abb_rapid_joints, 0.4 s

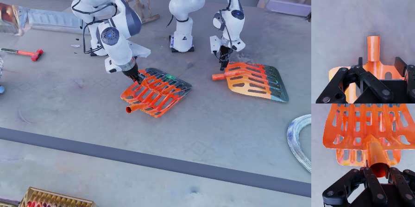R joints 7 31 14 -78 10 98 56, 605 -41 261, -27 22 -94, 64 77 0, 29. L joints 25 -7 1 -153 1 146 -56, 373 485 124, 0 0 -100, -98 18 0, 66. Camera 1358 -15 1011, -63 5 -78, 8 100 0
T_ROB_R: MoveAbsJ [6.6,30.7,14.2,-78.4,10.2,97.9,55.6], vmax, fine, tool0;
T_ROB_R: g_MoveTo 28.5;
T_ROB_L: MoveAbsJ [24.5,-6.8,1.2,-152.8,1.0,146.1,-55.9], vmax, fine, tool0;
T_ROB_L: g_MoveTo 66.2;

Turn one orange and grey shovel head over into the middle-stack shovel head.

T_ROB_R: MoveAbsJ [4.2,40.1,14.0,-73.0,12.5,97.2,51.4], vmax, fine, tool0;
T_ROB_R: g_MoveTo 0.0;
T_ROB_L: g_MoveTo 66.4;
